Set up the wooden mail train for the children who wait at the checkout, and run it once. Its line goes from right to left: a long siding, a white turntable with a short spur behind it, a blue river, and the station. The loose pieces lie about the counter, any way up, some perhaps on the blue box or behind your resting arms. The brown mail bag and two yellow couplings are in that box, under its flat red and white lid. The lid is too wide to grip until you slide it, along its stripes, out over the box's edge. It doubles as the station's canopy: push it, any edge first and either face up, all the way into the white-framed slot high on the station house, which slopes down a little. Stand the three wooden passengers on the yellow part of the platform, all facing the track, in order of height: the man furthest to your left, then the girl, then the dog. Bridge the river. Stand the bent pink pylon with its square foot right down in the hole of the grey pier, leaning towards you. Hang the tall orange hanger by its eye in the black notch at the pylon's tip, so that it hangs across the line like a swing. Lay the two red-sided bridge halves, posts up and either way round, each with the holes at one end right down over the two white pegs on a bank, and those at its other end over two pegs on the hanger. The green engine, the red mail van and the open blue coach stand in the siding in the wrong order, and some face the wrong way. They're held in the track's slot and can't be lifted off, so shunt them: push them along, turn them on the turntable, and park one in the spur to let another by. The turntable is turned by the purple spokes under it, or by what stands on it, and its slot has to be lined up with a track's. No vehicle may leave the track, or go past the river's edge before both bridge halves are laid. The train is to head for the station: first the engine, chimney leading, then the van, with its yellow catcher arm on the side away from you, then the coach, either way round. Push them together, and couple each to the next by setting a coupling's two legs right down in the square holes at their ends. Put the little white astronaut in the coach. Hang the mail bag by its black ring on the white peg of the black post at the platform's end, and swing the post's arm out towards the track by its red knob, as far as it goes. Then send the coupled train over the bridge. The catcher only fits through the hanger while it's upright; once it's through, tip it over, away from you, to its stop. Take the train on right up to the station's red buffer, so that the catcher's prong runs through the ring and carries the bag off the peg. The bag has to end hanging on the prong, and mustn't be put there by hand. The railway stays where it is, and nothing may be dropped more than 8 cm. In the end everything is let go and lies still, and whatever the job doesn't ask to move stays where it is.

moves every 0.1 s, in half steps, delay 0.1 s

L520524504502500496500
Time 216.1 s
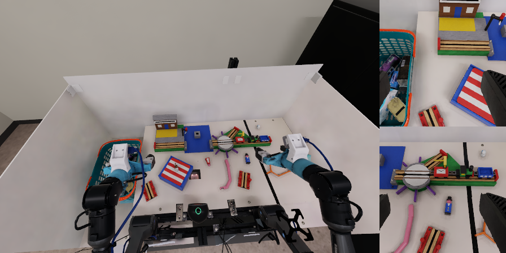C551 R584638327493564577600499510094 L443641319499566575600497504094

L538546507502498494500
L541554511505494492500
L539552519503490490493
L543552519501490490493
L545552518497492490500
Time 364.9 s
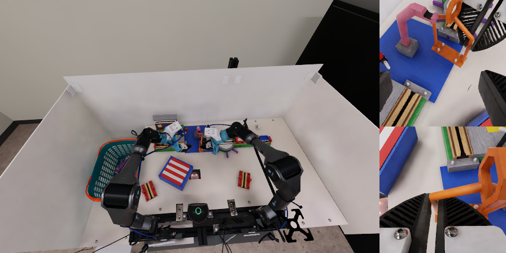C551 R513689360432573507508497600007 L492674361566567536548500412089

R481518513498504506494
R483516511498506506494
R487512511500504504494
R491508511
R495508510
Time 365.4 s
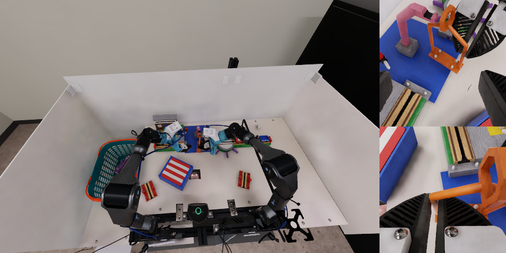C551 R510690360430571506508499600007 L492674361566567536548500412089

R495506510
R495506510
R495506510
R497504508
R498502504
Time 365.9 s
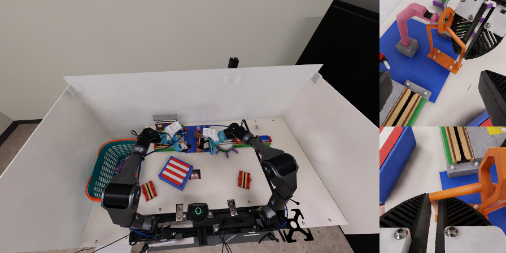C551 R510691361430571507509499600007 L492674361566567536548500412089

hold
hold
hold
hold
R501502512498502500494
R500504524498504500494
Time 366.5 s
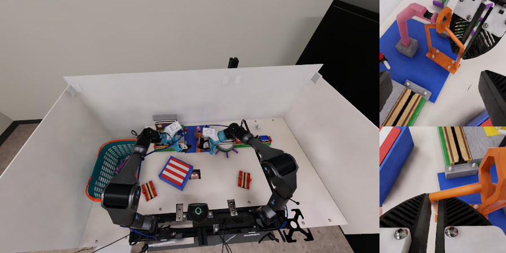C551 R510691362430571508510499600007 L492674361566567536548500412089

R500500524
R502496524
R502494526
R504494526
R507496517
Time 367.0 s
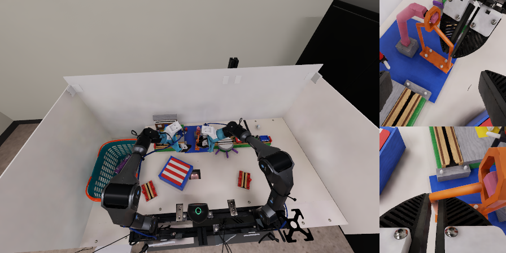C551 R508692367430571509511498599007 L492674361566567536548500412089

R508498505
R506504498
R506510498
R506510498
R506514498
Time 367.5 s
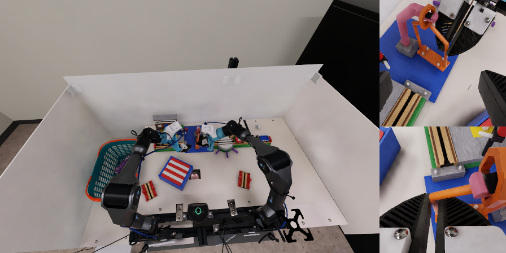C551 R508692368430571510512498599007 L492674361566567536548500412089

R506518498
R506514498
R506510498
R504506498
R504506498
